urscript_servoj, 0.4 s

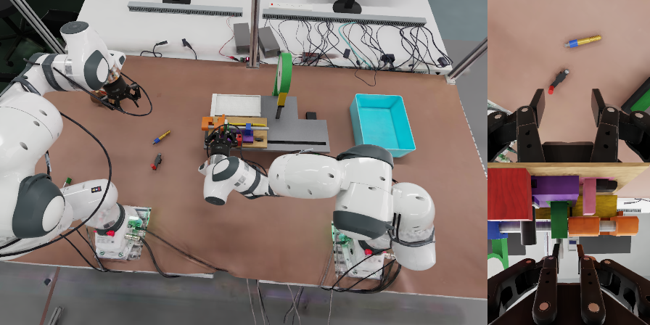R joints 91 33 -16 -104 -84 118 -45, 377 98 231, 96 4 -26, -4 100 1, 22. L joints 23 -31 -27 -141 -15 112 -31, 397 461 320, 1 0 -100, 58 -81 1, 52. Camera -163 -22 1113, 41 2 -91, 7 -100 1
servoj([1.5805, 0.5676, -0.2842, -1.8154, -1.4669, 2.0606, -0.7886]) # right
rq_move(190) # right
servoj([0.3936, -0.5390, -0.4739, -2.4541, -0.2602, 1.9548, -0.5492]) # left
rq_move(103) # left

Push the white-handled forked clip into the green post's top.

servoj([1.5847, 0.5374, -0.2858, -1.8447, -1.4558, 2.0415, -0.8005]) # right
rq_move(191) # right
rq_move(104) # left
